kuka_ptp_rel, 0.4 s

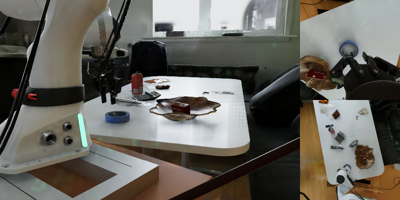R joints 21 12 8 -152 -24 170 47, 364 233 75, 9 0 -100, -9 100 0, 44. Camera -341 -537 301, 76 61 -21, 63 -78 0

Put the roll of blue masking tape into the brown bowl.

PTP_REL {A1 1.17, A2 1.02, A3 -0.77, A4 0.73, A5 -0.50, A6 0.27, A7 0.93}
GRIP(44.3)
